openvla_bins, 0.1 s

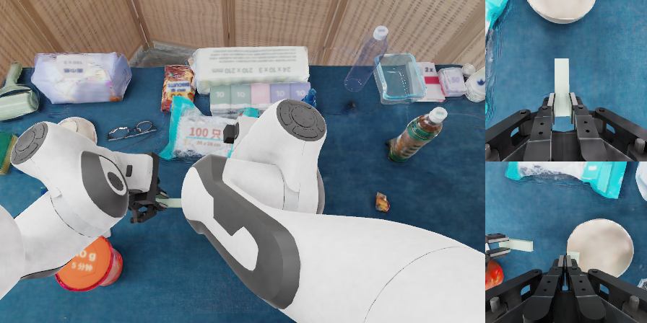R -32 68 702, -32 37 87, 95 8 32, 1. L -185 88 744, 34 35 87, 0 93 -37, 16. Camera 819, 1 -37 -93

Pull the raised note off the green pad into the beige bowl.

136 129 132 129 137 126 0 128 128 128 128 128 128 1
